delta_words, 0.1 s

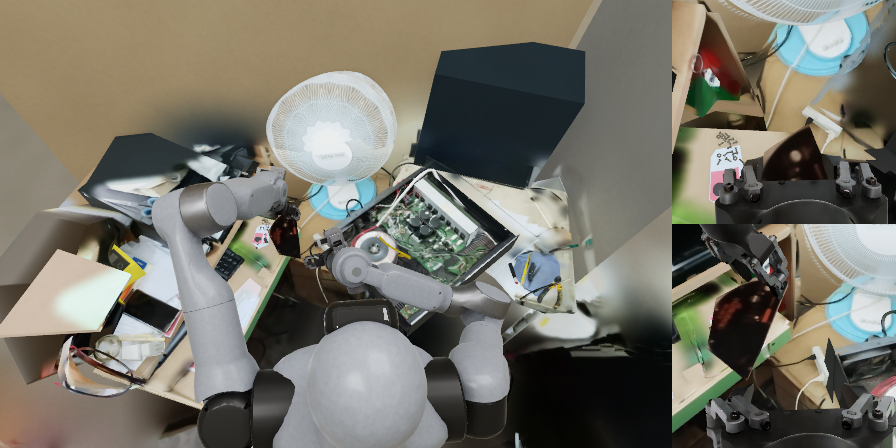R -52 1113 583, -28 78 56, 90 0 44, 90. L -166 1138 718, 6 95 31, 98 0 -20, 61. Camera 1257, 0 85 52, 100 1 0

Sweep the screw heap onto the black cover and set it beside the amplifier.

R left 46 down 9 away 11 tipnear 1 L right 21 down 16 near 2 ccw 1 close 10
